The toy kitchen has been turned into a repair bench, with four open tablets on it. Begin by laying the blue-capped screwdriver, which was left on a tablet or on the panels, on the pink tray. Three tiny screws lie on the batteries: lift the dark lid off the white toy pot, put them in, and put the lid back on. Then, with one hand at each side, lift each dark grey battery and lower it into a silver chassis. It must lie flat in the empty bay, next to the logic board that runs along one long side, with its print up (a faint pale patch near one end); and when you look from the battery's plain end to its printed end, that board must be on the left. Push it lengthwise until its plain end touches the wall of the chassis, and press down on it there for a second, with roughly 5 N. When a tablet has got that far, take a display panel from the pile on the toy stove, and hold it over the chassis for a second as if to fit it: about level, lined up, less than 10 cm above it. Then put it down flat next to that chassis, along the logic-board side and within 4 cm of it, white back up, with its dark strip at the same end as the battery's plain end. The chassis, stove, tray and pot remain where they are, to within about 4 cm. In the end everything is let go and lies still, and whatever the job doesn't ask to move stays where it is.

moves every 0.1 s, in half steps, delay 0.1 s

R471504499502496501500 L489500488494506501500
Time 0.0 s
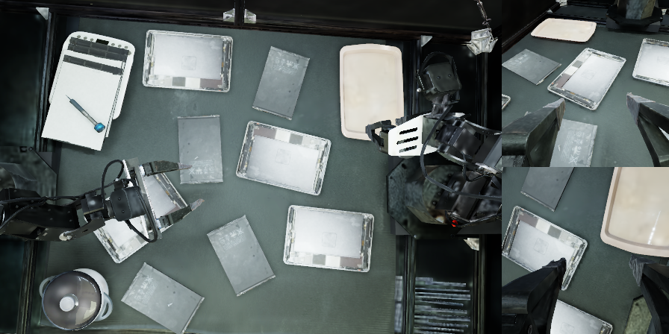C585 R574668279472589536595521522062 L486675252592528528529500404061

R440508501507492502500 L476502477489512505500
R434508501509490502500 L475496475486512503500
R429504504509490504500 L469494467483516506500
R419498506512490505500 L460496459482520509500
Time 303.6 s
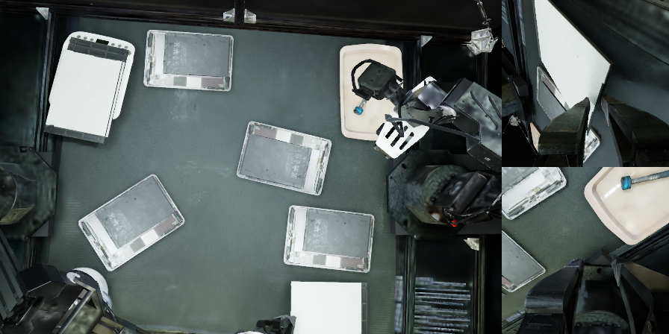C585 R579674277500600500566500575026 L535705179570568520434573481011

L501528510
L501520510500500502505
L501512506
L499508504
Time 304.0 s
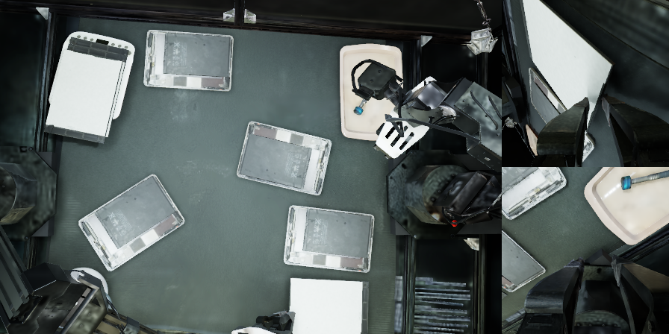C585 R579674277500600500566500576026 L536708180569569520433572481012

L496504501
L496504501
hold
hold
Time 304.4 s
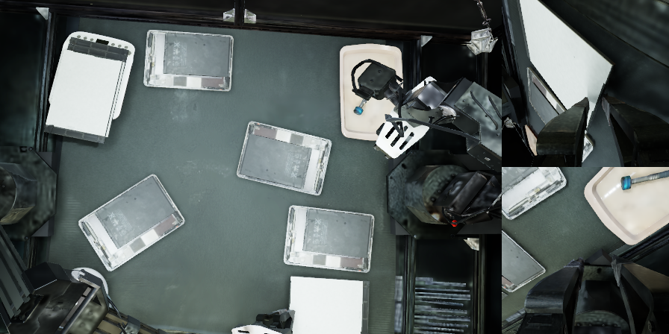C585 R579674277500600500566500576026 L535708181569569520433572481012

L500496498
L500496498
L500496498
L499496496
L499496496
L499496496
L499496496
hold
L499498496498500509514
L497498497496500517500
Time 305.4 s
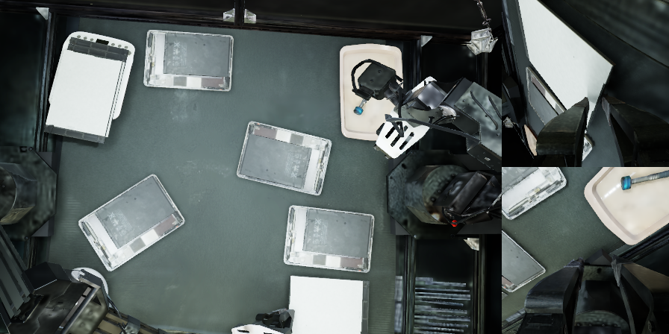C585 R579674277500600500566500576026 L534709181566573520430569480020

L501496498492502525509
L504498501489500530500
L498494500491500527500
L491490498491498523500
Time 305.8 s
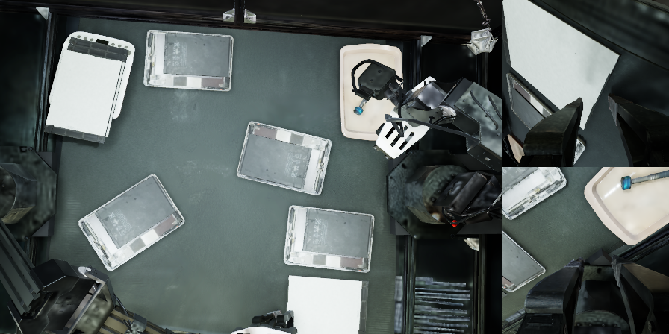C585 R579674277500600500566500576026 L533710180553583516420556478025

L484458494497500503500
L479430491503500487500
L468422510506492482500
L454428522508484482500
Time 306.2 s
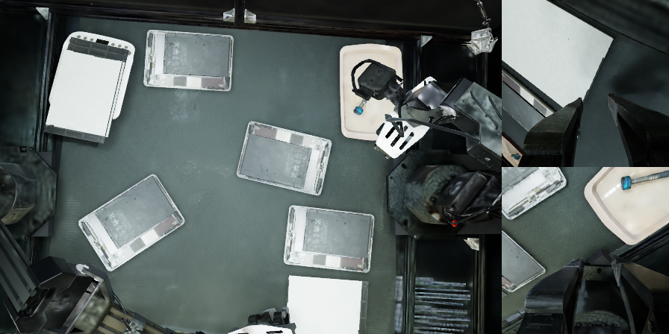C585 R579674277500600500566500576026 L528705182551583519421555474025

L452446531509482485500
L453458541508478490500
L449468550508474492500
L456472544509476494500
